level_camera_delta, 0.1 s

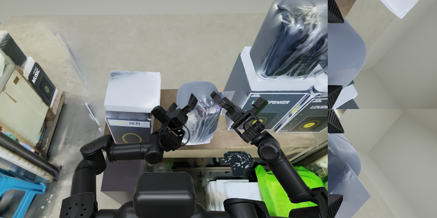R 241 778 574, -47 14 87, 65 72 23, 108. L 94 787 557, 32 23 92, 69 -72 -6, 108. Camera 1258, -1 85 53, 100 1 0

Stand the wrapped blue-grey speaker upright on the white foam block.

R464479486502491503500 L519463486506507496500
